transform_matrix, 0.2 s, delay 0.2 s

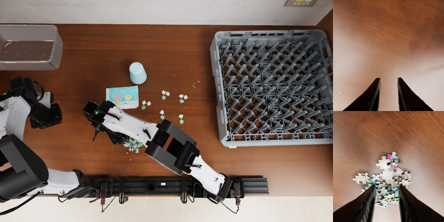R 200 100 33, -5 -13 -99, 57 -82 8, 31. L 245 378 71, 0 1 -100, 35 -94 -1, 24. Camera 32 -45 885, 30 -1 -95, 0 -100 1
right matrix: 0.822 0.567 -0.055 0.200 0.557 -0.820 -0.133 0.100 -0.120 0.079 -0.990 0.033; gripper: 0.031
left matrix: 0.938 0.347 -0.005 0.245 0.347 -0.938 0.014 0.378 0.000 -0.015 -1.000 0.071; gripper: 0.024

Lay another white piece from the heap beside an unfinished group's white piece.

right matrix: 0.821 0.568 -0.058 0.201 0.557 -0.819 -0.138 0.097 -0.126 0.082 -0.989 0.028
left matrix: 0.938 0.346 -0.003 0.245 0.346 -0.938 0.014 0.378 0.002 -0.014 -1.000 0.071; gripper: 0.023
